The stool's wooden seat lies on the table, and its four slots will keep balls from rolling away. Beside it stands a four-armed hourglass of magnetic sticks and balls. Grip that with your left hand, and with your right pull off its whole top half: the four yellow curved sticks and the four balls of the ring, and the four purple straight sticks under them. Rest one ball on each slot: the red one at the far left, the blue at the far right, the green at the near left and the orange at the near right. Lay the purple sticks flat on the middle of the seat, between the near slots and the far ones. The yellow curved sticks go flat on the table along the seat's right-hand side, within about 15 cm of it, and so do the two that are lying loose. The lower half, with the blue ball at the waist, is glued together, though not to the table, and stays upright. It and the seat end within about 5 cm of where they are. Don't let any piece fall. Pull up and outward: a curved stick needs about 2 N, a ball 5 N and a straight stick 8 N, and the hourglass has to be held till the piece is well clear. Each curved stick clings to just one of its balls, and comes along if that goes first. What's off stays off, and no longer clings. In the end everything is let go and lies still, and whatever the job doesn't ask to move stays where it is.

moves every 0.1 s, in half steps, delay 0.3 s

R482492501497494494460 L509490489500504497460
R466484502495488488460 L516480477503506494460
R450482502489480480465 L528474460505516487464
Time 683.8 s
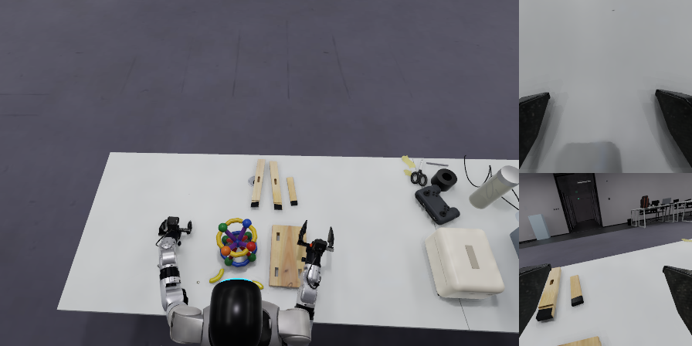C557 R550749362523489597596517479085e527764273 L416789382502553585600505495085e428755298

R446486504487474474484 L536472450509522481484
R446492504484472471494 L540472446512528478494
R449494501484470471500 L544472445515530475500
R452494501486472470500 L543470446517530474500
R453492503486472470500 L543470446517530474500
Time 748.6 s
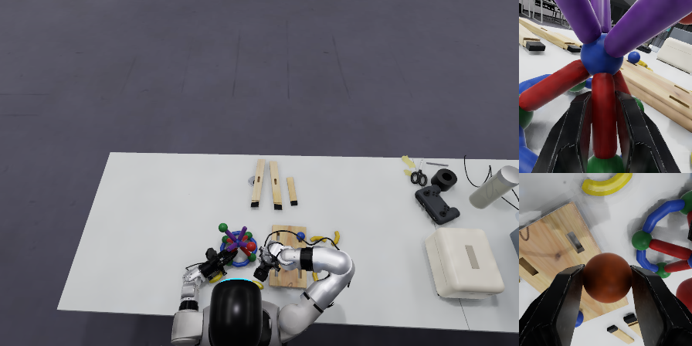C557 R505761329491599508414488549033e551701310 L477777348582499558554467423017e440765276

R574530494495490491490
R571526500496490493490
R567532495493490493490
R561532495493492493490
R536522494496494496490
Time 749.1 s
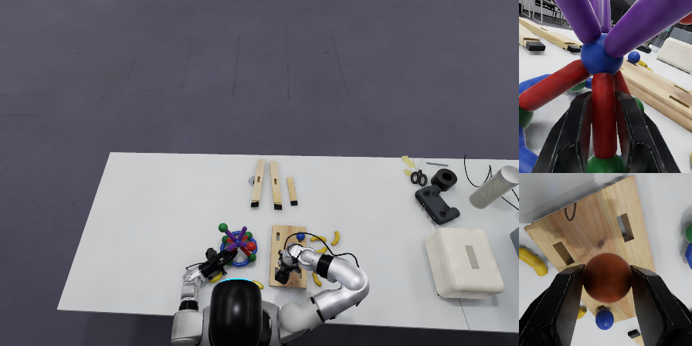C557 R522767329495600505411494545033e559704301 L477777348582499558554467423017e440765276

R527522494496496496490
R521526494494496497490
R519522494494498497490
R510522493
R506524495
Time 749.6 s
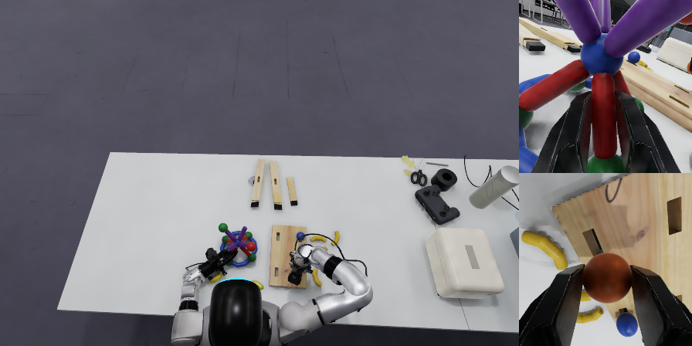C557 R531773329499600502409498542033e561705298 L477777348582499558554467423017e440765276

R503520494
R502518496
R500518494
R502516493
R500514494
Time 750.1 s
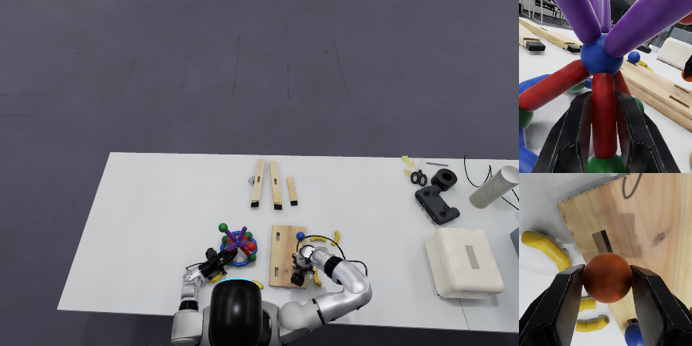C557 R532776329500600502409499541033e561707299 L477777348582499558554467423017e440765276

R500516494
R499514493
R499514493
R499516493
R499514493
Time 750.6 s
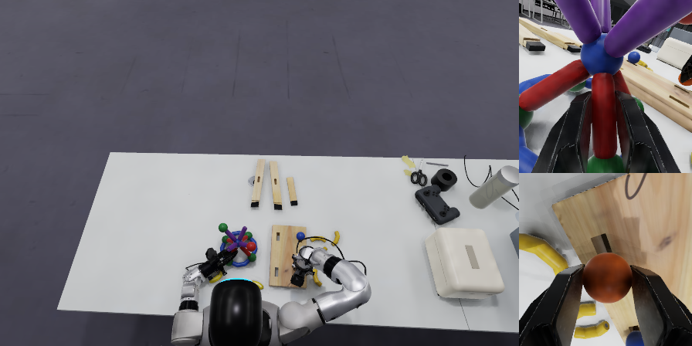C557 R533779329500600502409499541033e561708300 L477777348582499558554467423017e440765276

R500508494
R500504494
R499504493
R499504493
R497504494
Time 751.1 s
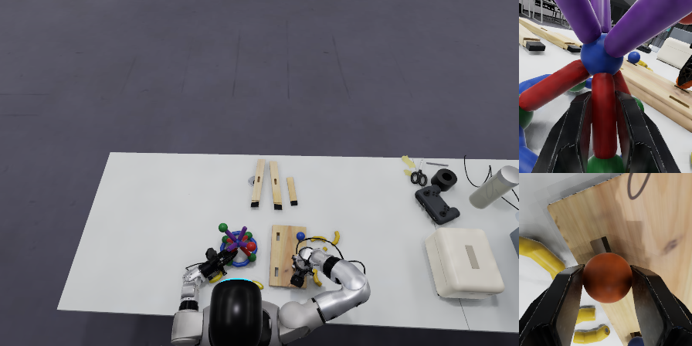C557 R533781329500600502409499541033e560708300 L477777348582499558554467423017e440765276

R499502496
hold
hold
hold
R500500500500500500517
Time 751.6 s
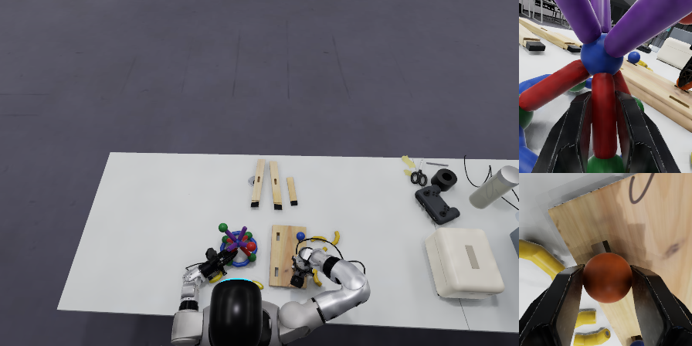C557 R533781328500600501409500541033e560708300 L477777348582499558554467423017e440765276

R500500500500500500517
R500478500500500500515
R500456500
R490420501503496503500
R479398501505490506500
R454406507512480510507
R433426510518470516507
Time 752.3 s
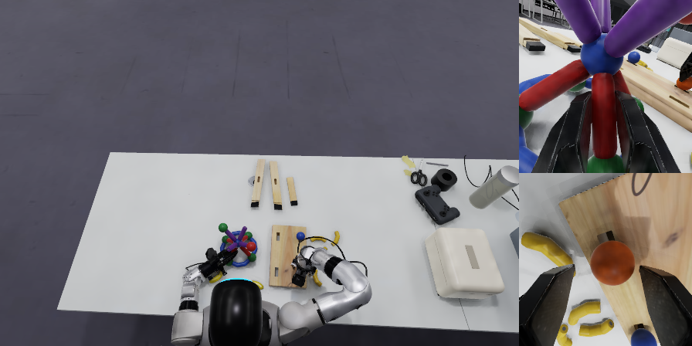C557 R534775329501600502409500542049e561706298 L477777348582499558554467423017e440765276

R422450516523466516500
R420458520526466517500
R420464523528466518500
R424464527530466518500
R424464527530466518500
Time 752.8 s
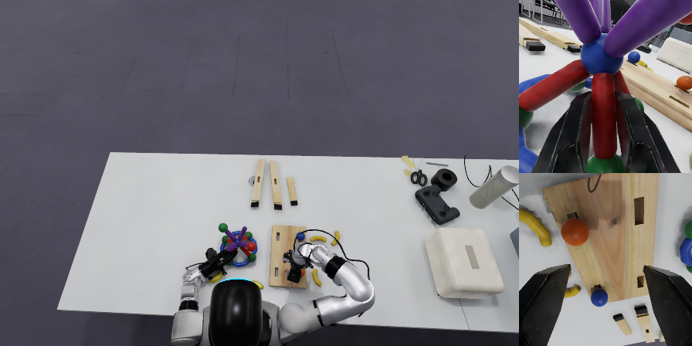C557 R521759331489598514404486523055e560702296 L477777348582499558554467423017e440765276

R421462527532466517500
R421462527532466517500
R423464528530468518500
R428474529529468517500e488516531
R434482529529468517500e489520529
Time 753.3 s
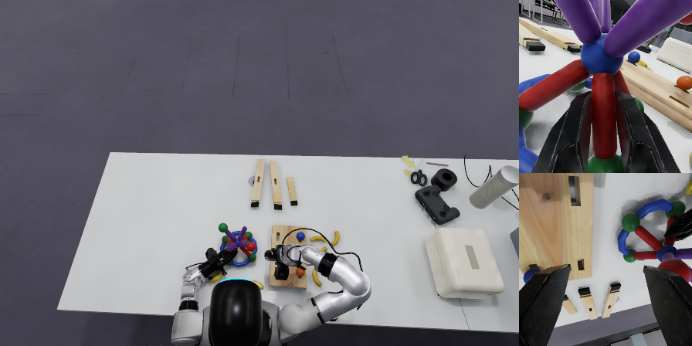C557 R505753335471591529404472494055e558701301 L477777348582499558554467423017e440765276

R460484524524480511500
R471490524521488508500
R474506522514492506500
R478506515508492506500
R484506515506496503500
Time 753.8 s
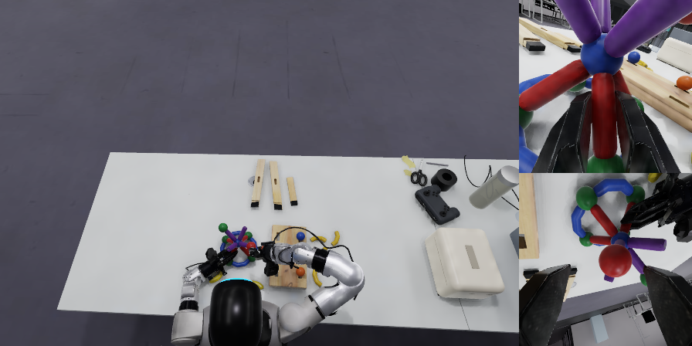C557 R493751339457583536410466471055e556704306 L477777348582499558554467423017e440765276

R490510515
R491508511
R492506512
R491506511
R493506510
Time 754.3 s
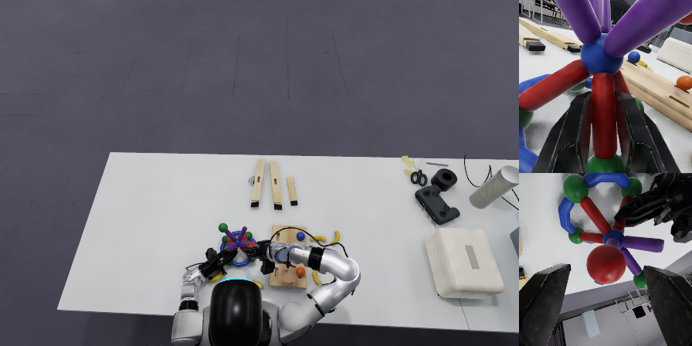C557 R490754341454581536412465467055e554706309 L477777348582499558554467423017e440765276

R493504510
R493506510
R493504507
R493504510
R491506511
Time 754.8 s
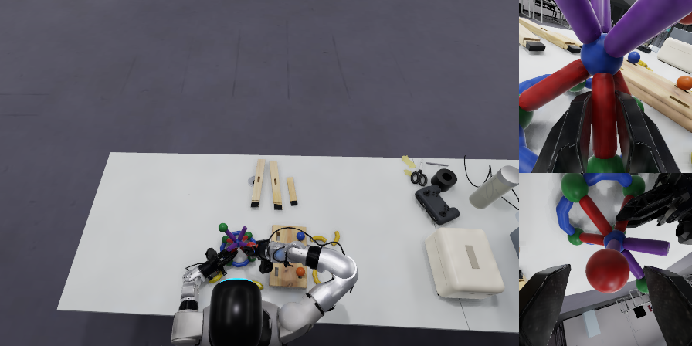C557 R488756342454581536412465467055e553707311 L477777348582499558554467423017e440765276

R493504510
R496500507
R497496506
R498496504
R497496503
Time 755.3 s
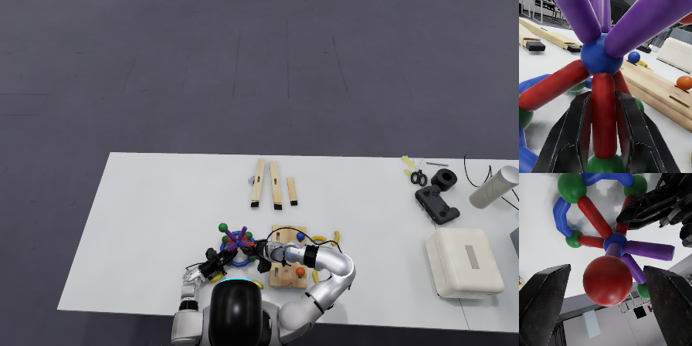C557 R488757343454581536412465467055e552708312 L477777348582499558554467423017e440765276

R497496503
R497496503
R497496503
R499496501
R499496501
R499496501
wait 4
R501498499500500500460
R503496500500500500460
R504496499500500500460
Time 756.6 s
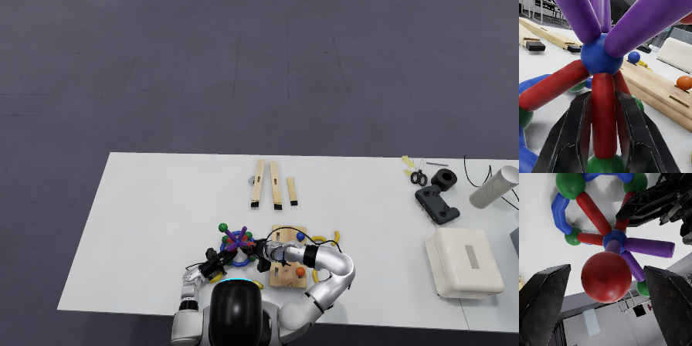C557 R487757344454581537412465467055e552708312 L477777348582499558554467423017e440765276

R506494497500500500467
R510486493500500500467
R517480489500500500467
R528468483 L497502503
R535464473 L497502503
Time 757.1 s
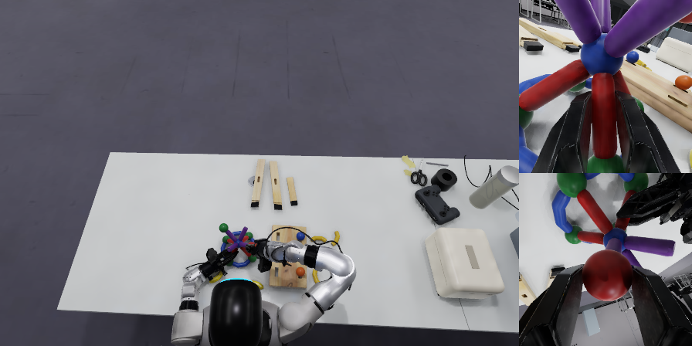C557 R488756343454581537412465467033e553707310 L477777348582499557553467422017e440765276

R542480486499498496490
R547500503500498492490
R544526527502498487490
R544540544503500483490
R541552550502500482490
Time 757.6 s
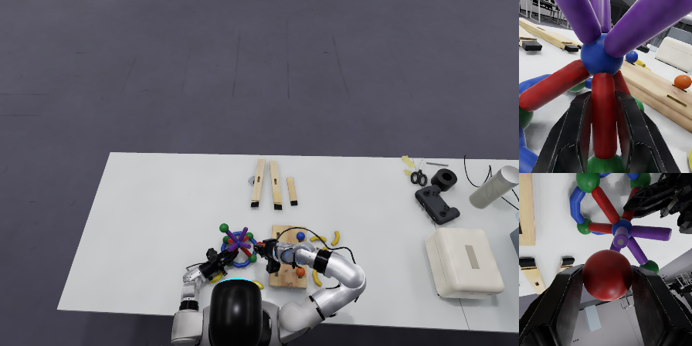C557 R496750342456581539412467467033e557704305 L477777348582499557553467422017e440765276

R542554554503500483490
R545554554503502483490
R543552552503502483490
R542550551505502482490
R542552551505502482490
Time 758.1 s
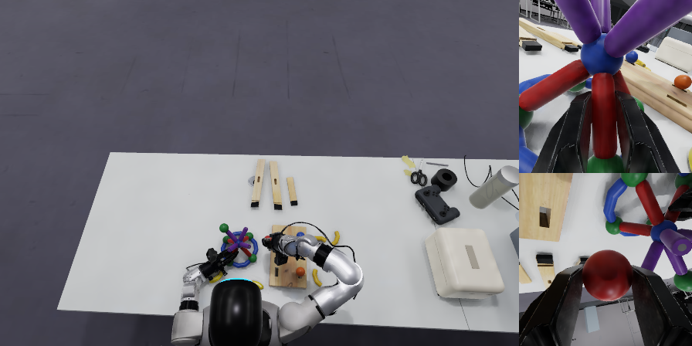C557 R504759352464583542409478465033e556707307 L477777348582499557553467422017e440765276

R538550544505502482490
R534546537505502482490
R526540525503500483490
R519538518505500485490
R514534509505502487490e496524507
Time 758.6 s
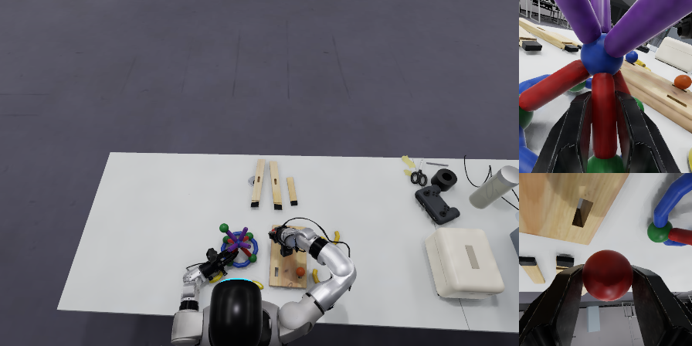C557 R510769362474586545407491464033e553711312 L477777348582499557553467422017e440765276

R511530506505502490490
R505520506503500494490
R503512509
R501510504
R501512501
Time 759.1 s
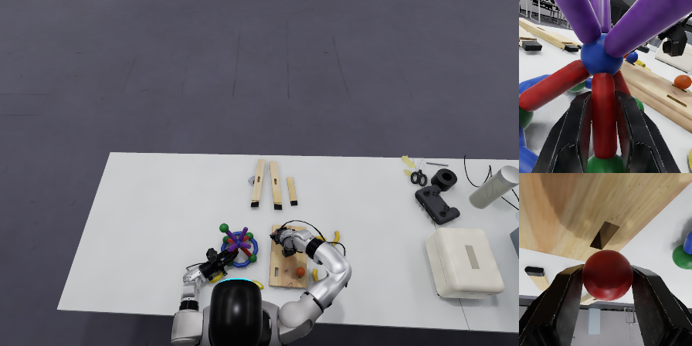C557 R513777364481586547407499464033e551715314 L477777348582499557553467422017e440765276

R503514500
R504518499
R504520499
R503514500
R503508500
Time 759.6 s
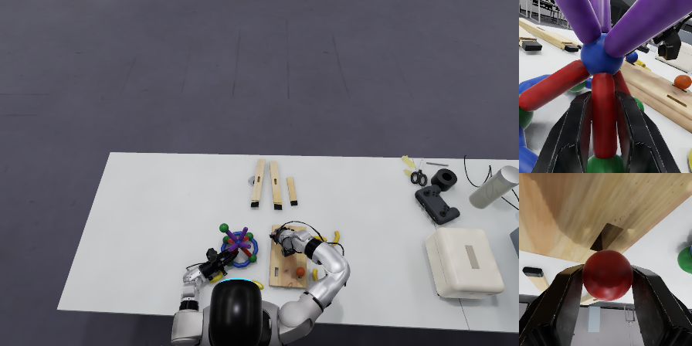C557 R513779364481586548407499464033e551717315 L477777348582499557553467422017e440765276

R504506499
R504504499
R504504499
R503504497
R503504497
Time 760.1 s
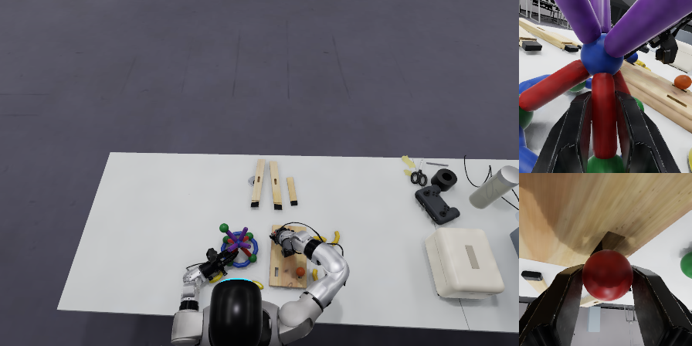C557 R513780365481586548407500464033e550718315 L477777348582499557553467422017e440765276

hold
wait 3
R500500500500500500517
R500500500500502500517
R503480494500502500515
R503460489
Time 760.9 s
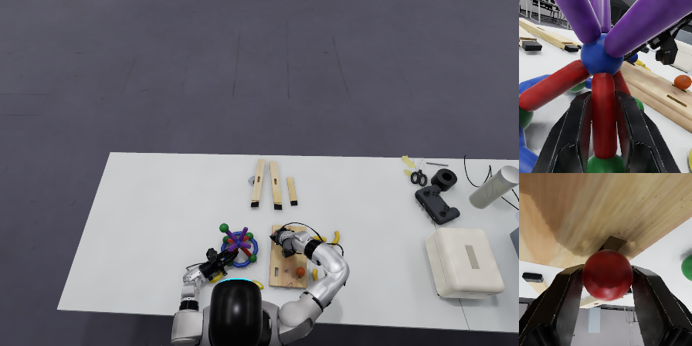C557 R513781364482586547407500464034e551717314 L477777348582499557553467422017e440765276

R498424480500498503500
R487402474
R461394470500494506507
R433400466498492507507
R419418472498490507500
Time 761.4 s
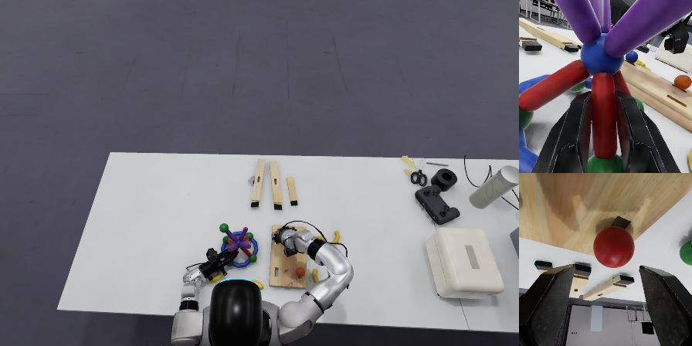C557 R515769363483585549406501466049e552712313 L477777348582499557553467422017e440765276

R419432474498490507500
R421450480500492506500
R423460485503492506500
R421474489503494506500
R421482492504494504500
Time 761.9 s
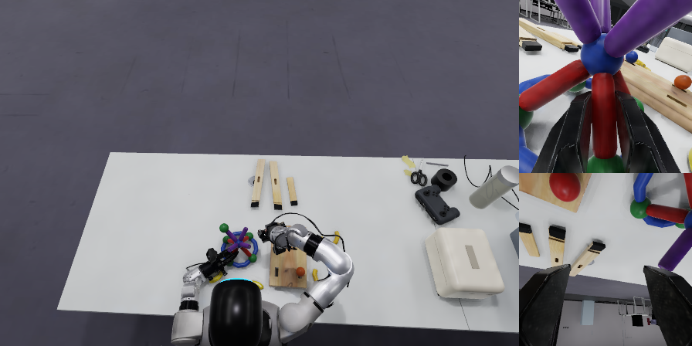C557 R499752358477584549409499459055e548704314 L477777348582499557553467422017e440765276

R419488496504494504500
R421488500507494504500e449512531
R422488504507494504500e445514529
R423488506508494503500
R434494512508498503500
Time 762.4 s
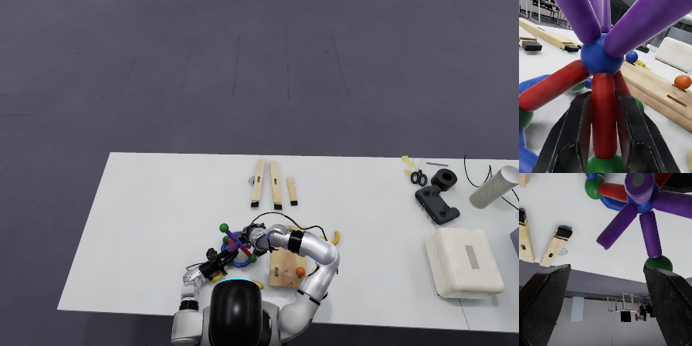C557 R482749355472583549412499452055e538703321 L477777348582499557553467422017e440765276

R440500515507498502500
R458508520
R471514522
R484514523
R488516519
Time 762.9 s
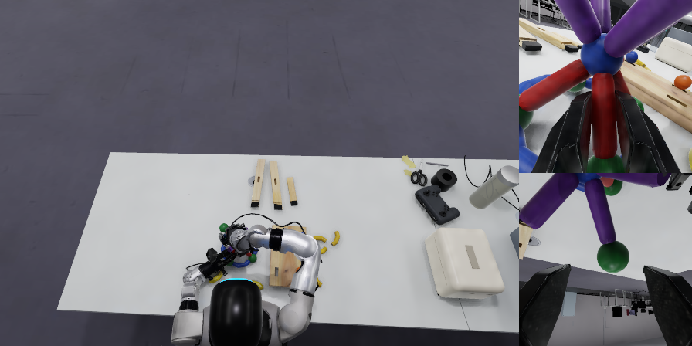C557 R467750355469581550415499448055e527706325 L477777348582499557553467422017e440765276

R492516518
R494514514
R495508510
R497506508
R497508508
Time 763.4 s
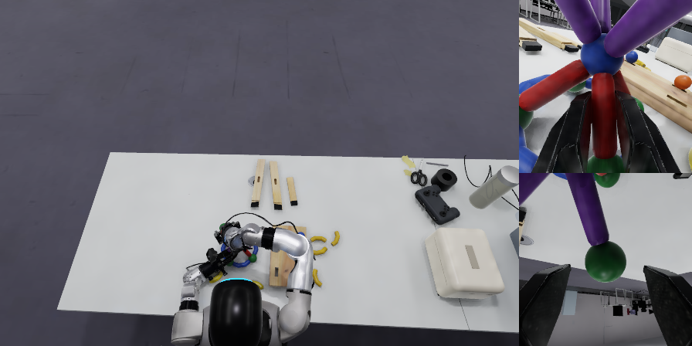C557 R464754359470580551414500449055e523708326 L477777348582499557553467422017e440765276

R495512510
R494512511
R496508507
R498502504
hold
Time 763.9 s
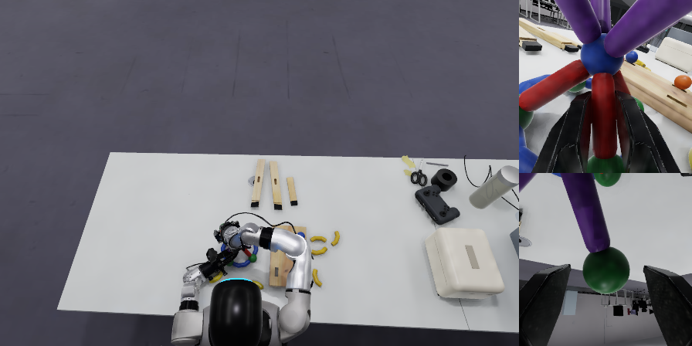C557 R463756361469580551414499449055e522709326 L477777348582499557553467422017e440765276

hold
hold
R501500501501500501460
R501500501501500501460
R500498503500500500460
R497496503500500500467
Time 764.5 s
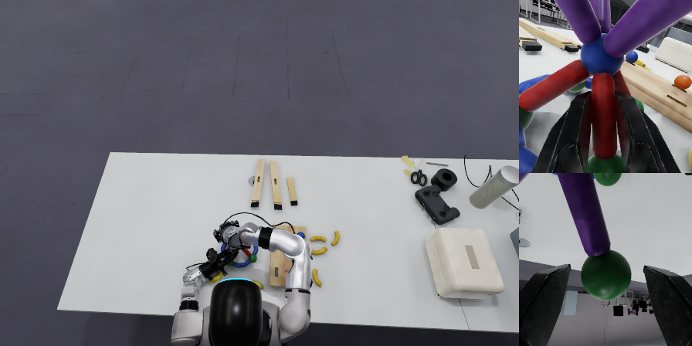C557 R463757361470580551414500449042e521710327 L477777348582499557553467422017e440765276

R490488507499500501467
R485478511501502501467
R475460520
R465444527 L503500497
R497450506499500501490 L504500496
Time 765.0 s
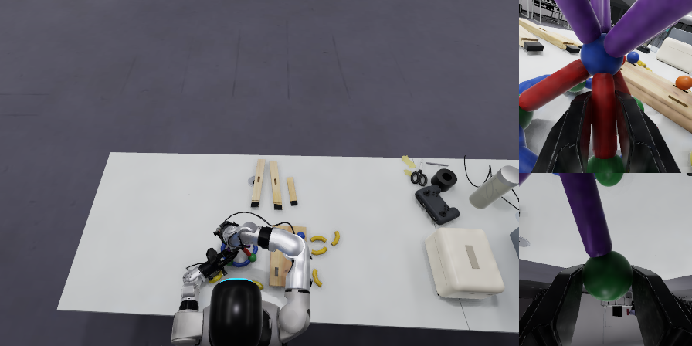C557 R463757362470581551414501449033e520709326 L477777349581499558555467423017e440765276

R536470480493498498490 L504500496
R564484463492496494490 L503500497
R559496445490490490490 L503500497
R560502444489488488490 L502500496
R560502444489488488490
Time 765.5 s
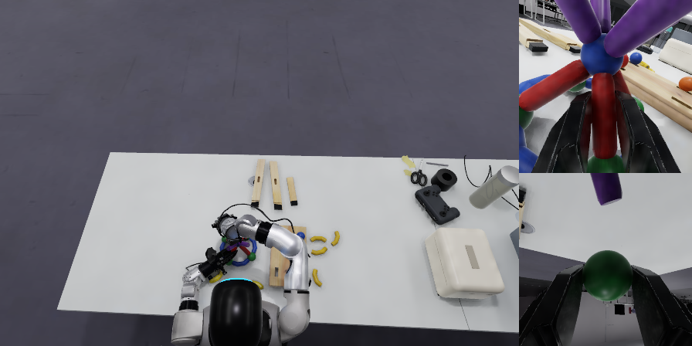C557 R465748363471581551414501450033e521704325 L476777349581499559555467423017e440765276

R561504446488488490490
R561506446488488490490
R561512448488488490490
R561518448488486490490
R558526448488486490490
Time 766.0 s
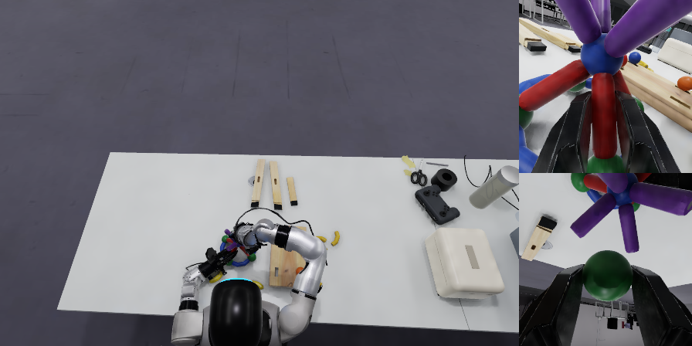C557 R480748353476587544417505444033e534702322 L477777349581499558555467423017e440765276

R557532450489486491490
R553540451488486492490
R551544455490486493490
R548548458490486493490
R547550459492484494490
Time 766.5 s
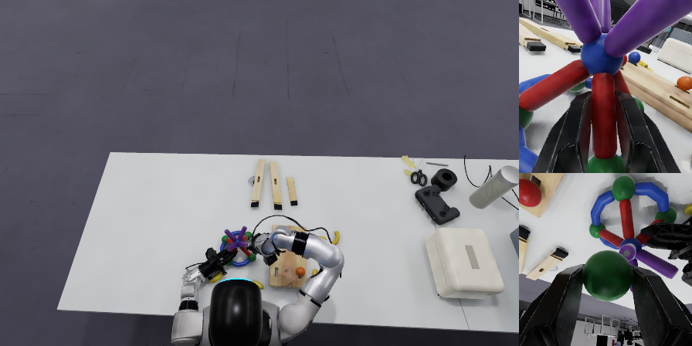C557 R494754343479592534422505437033e545703316 L477777348581499558555467423017e440765276

R544554462490484495490e535536476
R542554463493484496490e532538476
R535550470493484496490
R533544477494484497490
R517528486496490498490
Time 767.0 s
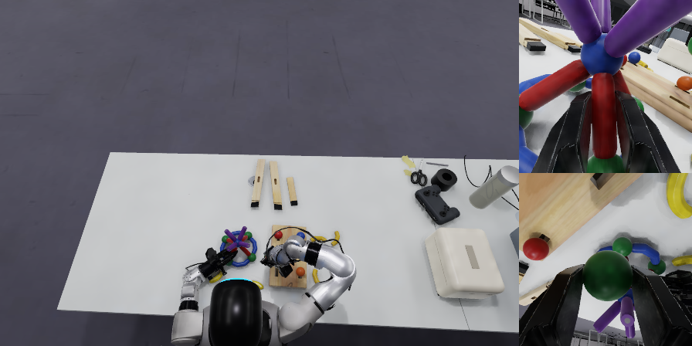C557 R505766334480595524428502430033e553708311 L477777348581499558555467423017e440765276

R515526489497492497490
R509528489496490498490
R509524489496492498490
R504520493497494500490
R503522494
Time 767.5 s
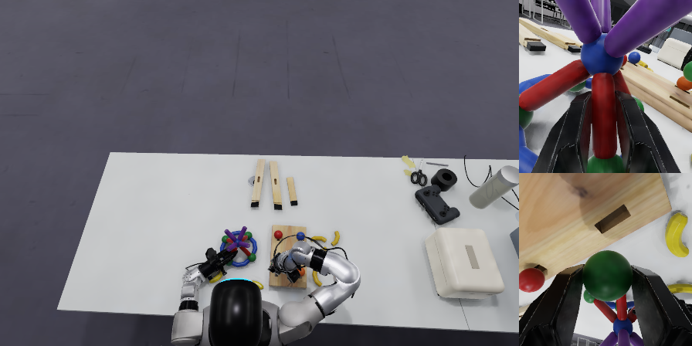C557 R510773330480596519434501425033e556713308 L477777348581499558555467423017e440765276

R502518493
R500516497
R499516496
R499514493
R500514494
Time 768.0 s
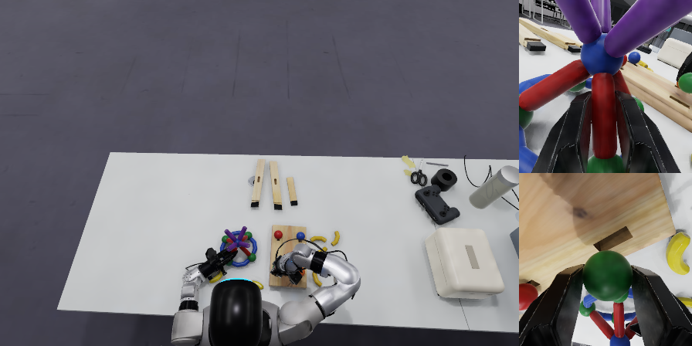C557 R511776330480596518436501423033e557715308 L477777348581499558555467423017e440765276

R500518494
R502516493
R502516493
R500518492
R502516493
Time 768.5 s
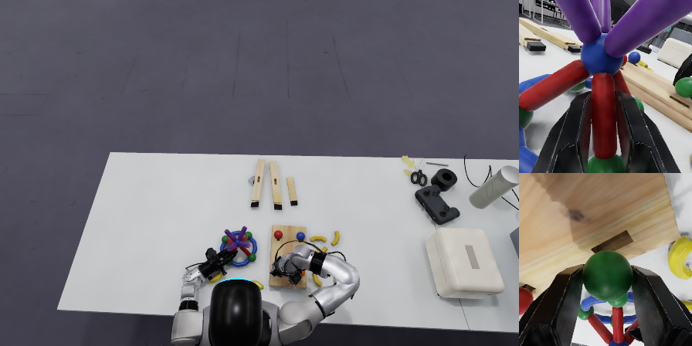C557 R511779330479596518436501423033e557717308 L477777348581499558555467423017e440765276

R499510493
R500506494
R500504492
R500504492
R500504492
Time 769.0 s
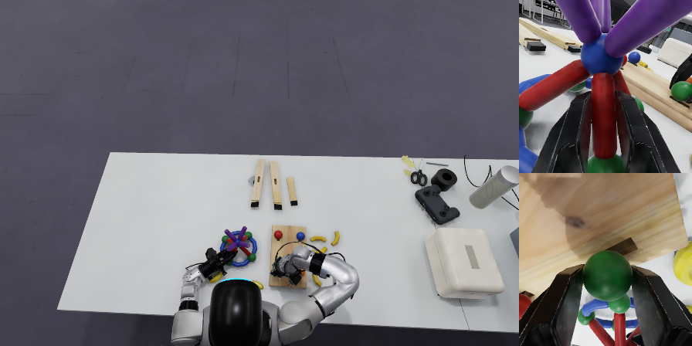C557 R511781330479596519436501423033e557718308 L477777348581499558555467423017e440765276

R499504493
R500502494
hold
hold
hold
hold
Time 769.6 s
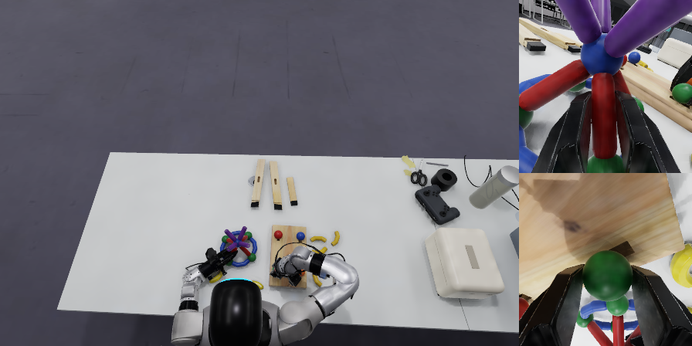C557 R511781329479596518436500423033e557718308 L477777348581499558555467423017e440765276

R500500500499498499517
R500500500499498499517
R501480499500500500515
R506458497
R502424496500496500500
R494400497500490497500
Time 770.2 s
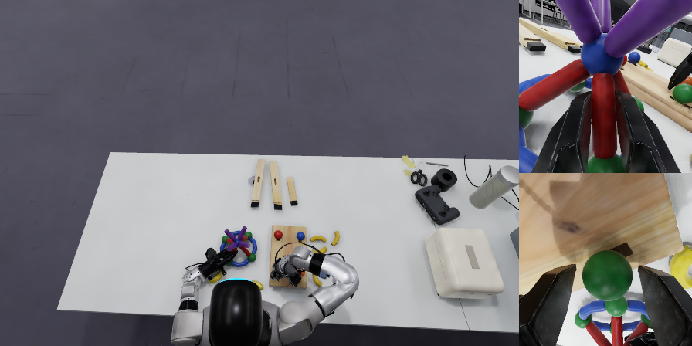C557 R511781329480596517436500423049e556716308 L477777348581499558555467423017e440765276

R471404507502482493489
R453418517503476489489
R442442526503476486493
R448458529503480483500
R447472531506482483500
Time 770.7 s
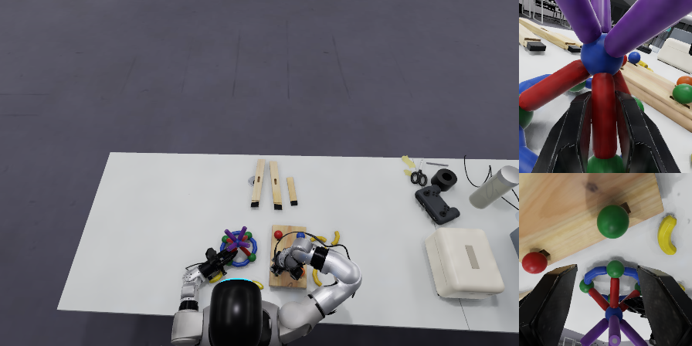C557 R507762332481596520445507417039e553707310 L477777348581499558555467423017e440765276

R442478532509484483500
R439482532511486482500
R439484535511490482500
R446492536512492483500
R455500537512496486500
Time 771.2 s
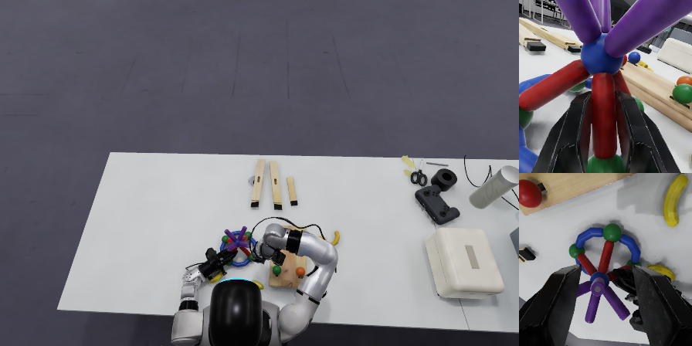C557 R493755338490597523462518409039e536700321 L477777348581499558555467423017e440765276

R472510534510498490500e450492502
R483518529506502495500e467496500
R495520527506502497500
R495522521
R499518517
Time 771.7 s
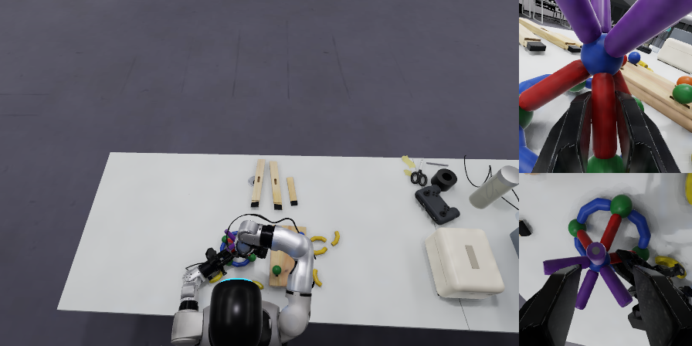C557 R484756343498596528469526408039e522699324 L477777348581499558555467423017e440765276

R497514514
R497506511e494490497
R498506510e494488497
R500508511
R500512511
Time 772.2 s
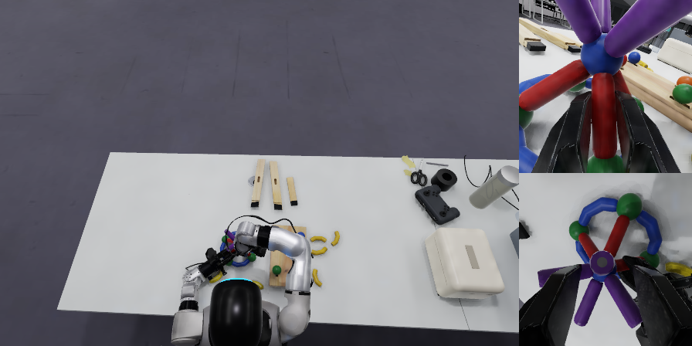C557 R484761345498596528469526408039e520701325 L477777348581499558555467423017e440765276

R500512511
R498506510
R498500510
R498496507
R498496507
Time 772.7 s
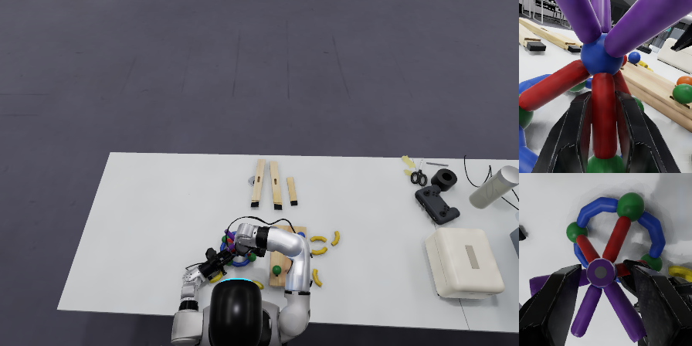C557 R484764346498596528469526408039e519701325 L477777348581499558555467423017e440765276

R500496506
R500496506
R500496506
R498498504
hold
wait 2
